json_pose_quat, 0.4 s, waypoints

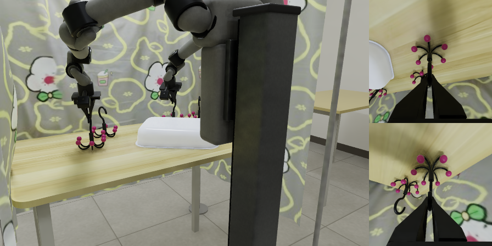R 602 -146 132, 28 -33 -90, 76 65 -1, 8. L 453 316 133, 15 -7 -99, 34 94 -1, 8. Camera -679 560 392, 83 -50 -25, -52 -86 0
{"right": {"position": [0.602, -0.146, 0.132], "rotation": [0.203, 0.405, 0.886, -0.096], "gripper": 0.008}, "left": {"position": [0.453, 0.316, 0.133], "rotation": [0.082, 0.170, 0.982, -0.020], "gripper": 0.008}}

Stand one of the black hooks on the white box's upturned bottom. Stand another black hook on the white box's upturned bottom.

{"right": {"position": [0.604, -0.146, 0.239], "rotation": [0.203, 0.410, 0.884, -0.095], "gripper": 0.000}, "left": {"position": [0.453, 0.318, 0.237], "rotation": [0.082, 0.169, 0.982, -0.014], "gripper": 0.000}}
